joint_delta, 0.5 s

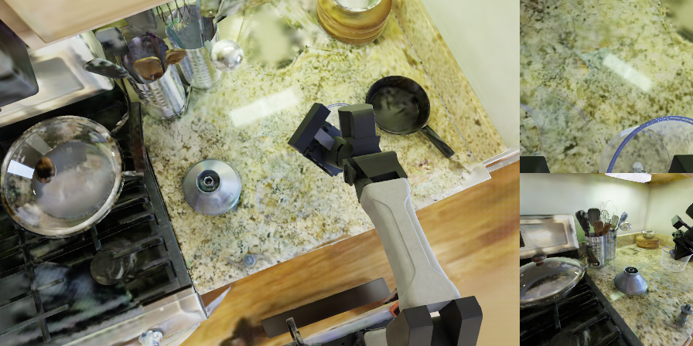R joints -9 102 81 -37 -17 -43, 424 -45 93, 54 21 -81, 58 -79 18, 30. Camera 246 165 903, 22 -7 -97, -33 -94 0

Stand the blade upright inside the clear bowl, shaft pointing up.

R521423565343503530499
